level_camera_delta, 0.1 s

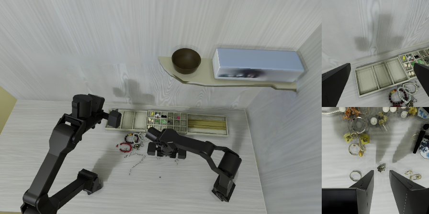R 48 958 251, 2 100 -2, 99 -2 -12, 21. L -215 691 381, 26 62 74, 94 1 -34, 86. Camera 986, 2 87 49, 100 -2 0

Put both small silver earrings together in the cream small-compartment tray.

R501512500500501500501 L500500500500500500500
